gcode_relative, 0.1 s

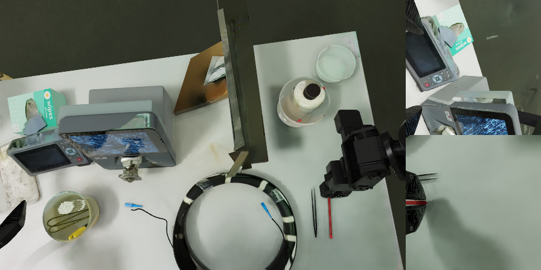R 246 -272 17, -34 0 -94, 0 -100 0, 5. L 263 454 209, 76 -29 -59, -36 -93 0, 92. Camera 284 -1 840, 14 7 -99, 0 -100 -7

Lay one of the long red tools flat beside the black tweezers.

T1 G91 G1 X0.6 Y-0.4 Z0.2 A-0.1 B0.0 C0.1 S0.0
